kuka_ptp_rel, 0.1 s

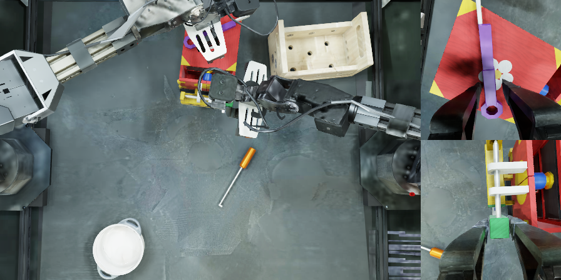R joints -22 3 28 16 26 -25, 139 -46 122, 9 54 -84, 99 -14 1, 19. L joints 32 33 -29 -2 77 7, 275 4 151, 5 -14 -99, -92 -40 1, 24. Camera 3 4 952, 7 -2 -100, 0 -100 2

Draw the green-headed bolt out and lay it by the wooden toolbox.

R: GRIP(0.0)
L: PTP_REL {A1 0.11, A2 -0.62, A3 -1.49, A4 -0.42, A5 2.19, A6 0.79}
L: GRIP(25.7)
